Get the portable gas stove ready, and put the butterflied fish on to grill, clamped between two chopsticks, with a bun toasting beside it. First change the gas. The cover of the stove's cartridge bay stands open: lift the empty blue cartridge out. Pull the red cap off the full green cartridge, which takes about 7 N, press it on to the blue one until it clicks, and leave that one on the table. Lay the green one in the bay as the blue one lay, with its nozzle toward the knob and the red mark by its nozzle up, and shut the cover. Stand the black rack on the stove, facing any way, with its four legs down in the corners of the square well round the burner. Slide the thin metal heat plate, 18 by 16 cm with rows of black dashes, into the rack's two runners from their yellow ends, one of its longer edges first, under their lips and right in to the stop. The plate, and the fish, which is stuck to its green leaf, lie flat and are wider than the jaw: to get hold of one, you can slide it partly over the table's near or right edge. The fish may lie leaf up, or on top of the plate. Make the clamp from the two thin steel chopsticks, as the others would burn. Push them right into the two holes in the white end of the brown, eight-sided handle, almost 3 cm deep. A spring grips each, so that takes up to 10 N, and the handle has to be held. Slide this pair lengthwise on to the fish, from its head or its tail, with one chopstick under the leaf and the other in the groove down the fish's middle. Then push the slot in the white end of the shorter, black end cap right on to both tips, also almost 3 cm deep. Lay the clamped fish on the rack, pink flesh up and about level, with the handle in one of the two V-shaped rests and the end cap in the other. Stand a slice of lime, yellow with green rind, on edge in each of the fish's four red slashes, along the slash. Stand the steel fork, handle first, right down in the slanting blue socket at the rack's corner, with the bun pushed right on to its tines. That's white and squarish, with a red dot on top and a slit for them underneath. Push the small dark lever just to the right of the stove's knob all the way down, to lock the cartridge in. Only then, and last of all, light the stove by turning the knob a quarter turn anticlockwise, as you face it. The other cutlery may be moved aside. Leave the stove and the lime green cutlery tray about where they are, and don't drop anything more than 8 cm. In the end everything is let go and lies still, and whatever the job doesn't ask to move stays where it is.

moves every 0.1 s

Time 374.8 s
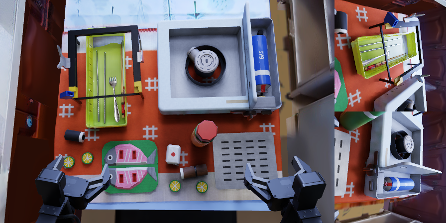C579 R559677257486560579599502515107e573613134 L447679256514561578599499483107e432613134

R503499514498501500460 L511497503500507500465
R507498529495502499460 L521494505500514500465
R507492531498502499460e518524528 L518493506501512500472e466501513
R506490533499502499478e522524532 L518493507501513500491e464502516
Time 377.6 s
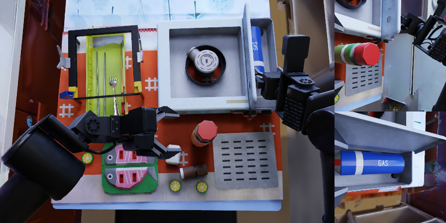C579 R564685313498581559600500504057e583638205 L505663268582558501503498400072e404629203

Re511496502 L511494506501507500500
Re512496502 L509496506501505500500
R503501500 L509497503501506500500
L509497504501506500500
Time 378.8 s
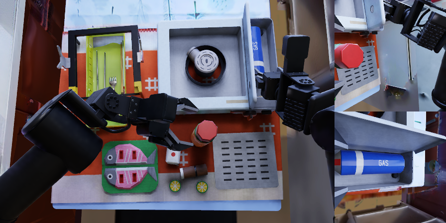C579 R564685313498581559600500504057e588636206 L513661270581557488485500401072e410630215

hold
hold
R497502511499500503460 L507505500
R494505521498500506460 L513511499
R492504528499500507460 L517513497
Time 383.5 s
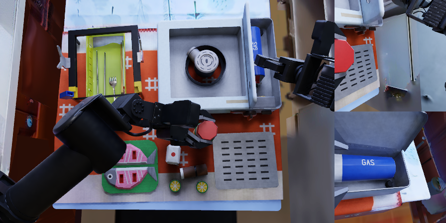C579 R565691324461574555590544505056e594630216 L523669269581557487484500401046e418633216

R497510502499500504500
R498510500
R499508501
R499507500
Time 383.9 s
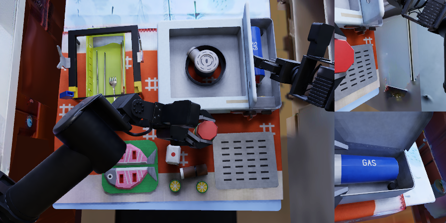C579 R563694324459574554589546505056e593630217 L523669269581557487484500401046e418633216

R499507500
R499508500
R498510499
R500500500500500500500
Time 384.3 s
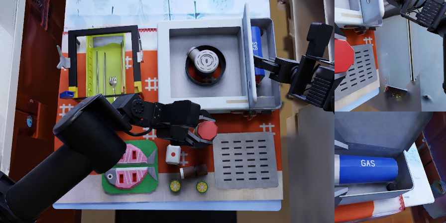C579 R563694325459573555589546505058e593630217 L523669269581557487484500401046e418633216

R500500500
R503497499
R503497500
R504497501
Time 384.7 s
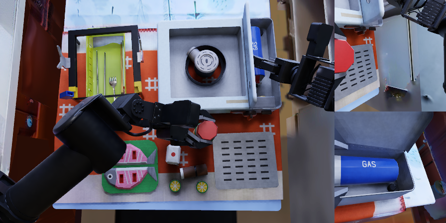C579 R563693324459573554589546505057e593630217 L523669269581557487484500401046e418633216

R503498501
R502498501
R502499501
R502499501
R502501501500501495500
R501504501501501491500
R498505500501501490500
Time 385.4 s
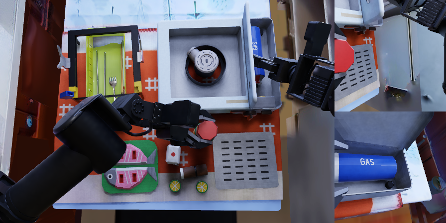C579 R564694325466576555592538504057e592631217 L523669269581557487484500401046e418633216

R497506498500501490500
R497505498500500490500
R497505499500500490500
R497506499500500490500
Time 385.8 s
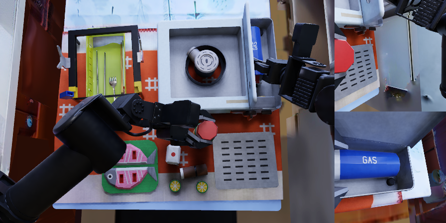C579 R562696325479580556597523504057e589632216 L523669269581557487484500401046e418633216

R497506499500500489500
R502506499499501490500
R500500500500500500500
R500500500500500500500
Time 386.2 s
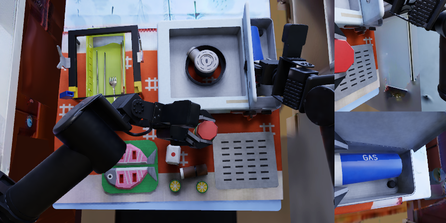C579 R562697325484581556598517504057e588633217 L523669269581557487484500401046e418633216

R505502499500501497500
R501502499
hold
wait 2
R500500500499498497500
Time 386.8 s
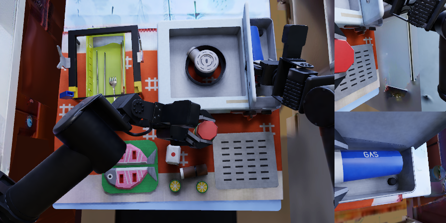C579 R562697324486582556599515504057e588633217 L523669269581557487484500401046e418633216

R499500499499496493500
R499499500500496492500
R498498501501496492500
R500500500500500500500
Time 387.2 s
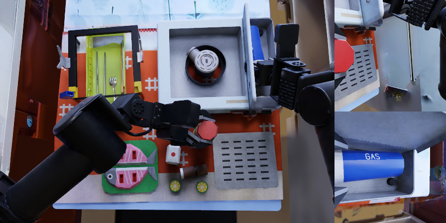C579 R563697324491583556600505508057e588632218 L523669269581557487484500401046e418633216

R500500500500500500500
hold
hold
hold
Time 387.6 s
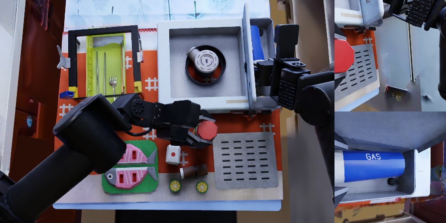C579 R563698324492583556600505508057e588633218 L523669269581557487484500401046e418633216

hold
R499499501
R498499500
R498501500
R498504500
R498506499
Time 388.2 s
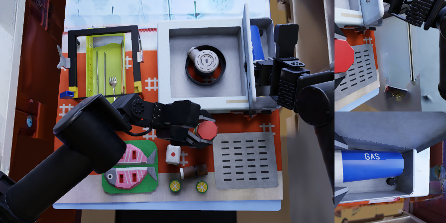C579 R563698325492582556600504508057e588632218 L523669269581557487484500401046e418633216

R498507499
R498508499
R498508498
R497505498499500501460
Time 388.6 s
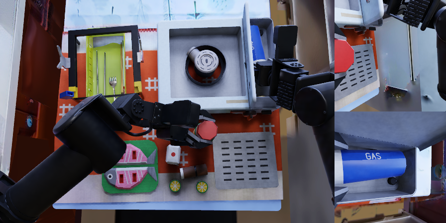C579 R563700325492582556600504508053e588633218 L523669269581557487484500401046e418633216

R497504498499500501460
R498503498499500500460
R498503498499500500460
R498503498500500501460
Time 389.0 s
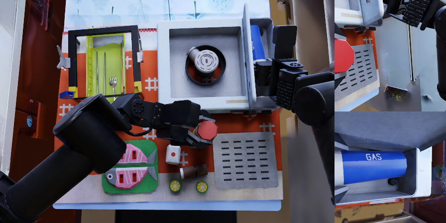C579 R563700325492582556600504507054e587633218 L523669269581557487484500401046e418633216

R498503498
R498503497
R498503497
R498503497
R498503497
R498503497
R498503497
R498502497
R500493498 L500493500
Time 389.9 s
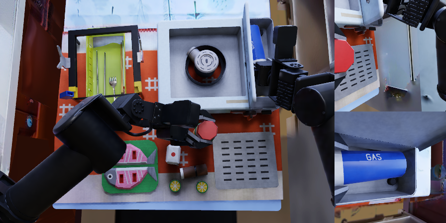C579 R563700325492582556600505507054e588633218 L523669269581558487485499401046e418633216

R502484499 L500486500
R505470501 L501482500
R508466502502500499490 L501482500
R508470503 L501486500
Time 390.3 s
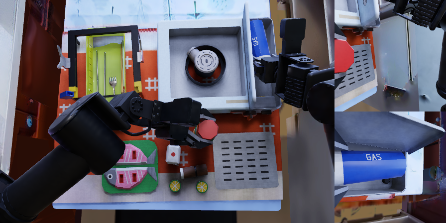C579 R563689324491582556600505508054e589632218 L522664269580558487485499401046e417633217

R506478501 L501489501
R505481501 L502490500
R506482502 L502491500
R505484502 L502492500
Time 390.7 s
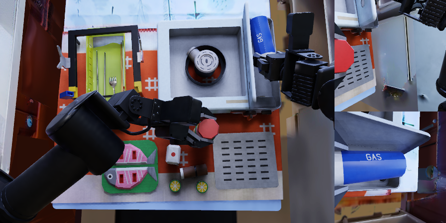C579 R564683324491582556600505509054e590632218 L522662269580558487485499401046e417632218

R504487502 L501493500
R503489502 L501493500
R503490502 L501494500
R502491502 L501494500
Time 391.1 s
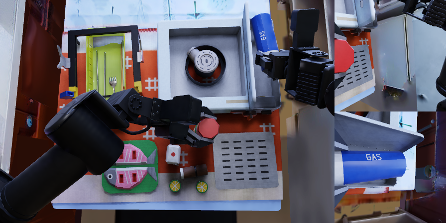C579 R565680323492582556600504508054e590631218 L522661269580558487485499401046e417632218

R502492502 L501494499
R502491502e508495503 L502494499
R502493503e509495503 L501495500
R505497503 L501496500
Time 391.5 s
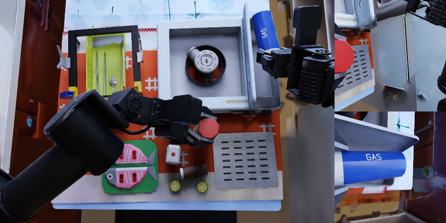C579 R565677324491582556600505508054e592630219 L522660269580558487485499401046e417632218

R503499501 L501496500
R503499501 L502496499
R503499501 L502497499
R503499501 L501498500
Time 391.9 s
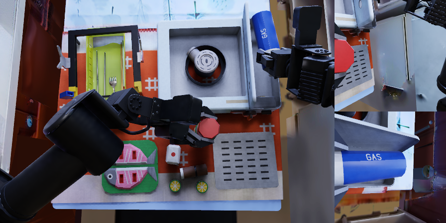C579 R565677324491582556600505508054e592630219 L523659269581558487485499401046e417632218

R503499501 L501498500
R503499501 L501498500
R502499501 L501498500
L501498500
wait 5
R507490500504494497490 L494492503500496500490
